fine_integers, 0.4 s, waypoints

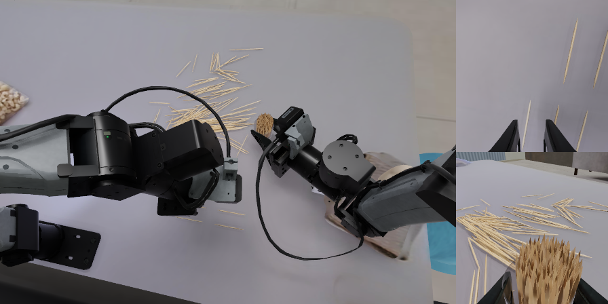R 294 16 39, 56 82 -14, 82 -57 0, 38. L 145 110 54, 12 -22 -97, -98 -17 -8, 20. Camera 47 -9 550, 34 16 -93, 19 -98 -10
29440,1564,3869,-17692,-9295,-15365,3841,14482,10985,5423,23063,-19602,3569,1996

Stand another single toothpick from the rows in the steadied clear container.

29392,1367,3594,-17882,-9369,-15238,3107,12261,11548,629,22328,-22270,-123,2028
